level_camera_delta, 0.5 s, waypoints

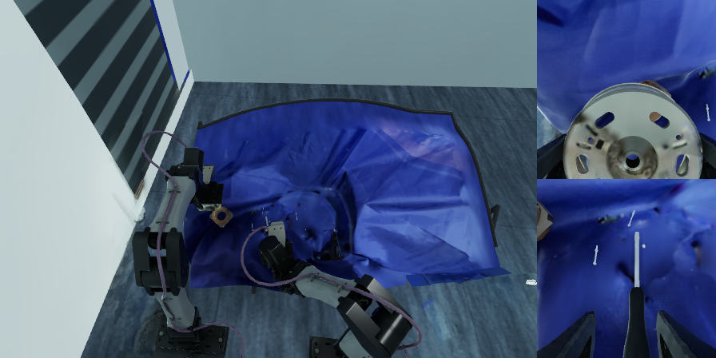R 28 921 379, -19 64 75, 98 7 18, 39. L -186 855 506, 12 95 29, 99 -10 -6, 77. Camera 1011, 2 82 57, 100 -2 0

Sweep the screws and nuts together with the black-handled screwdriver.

R504509496500504491501 L481494505507505512459
